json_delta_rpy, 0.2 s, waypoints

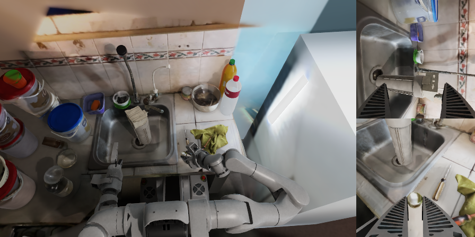R 366 -88 77, 48 38 -79, 62 -78 -1, 32. L 367 267 166, 94 1 -35, 35 -3 94, 118. Camera -94 -47 1230, 52 -1 -85, -6 -100 -2

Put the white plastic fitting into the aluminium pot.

{"right": {"position": {"x": 24.1, "y": -10.6, "z": 11.6}, "rotation": {"roll": -0.2, "pitch": -0.2, "yaw": 0.0}, "grip": 0.20}}
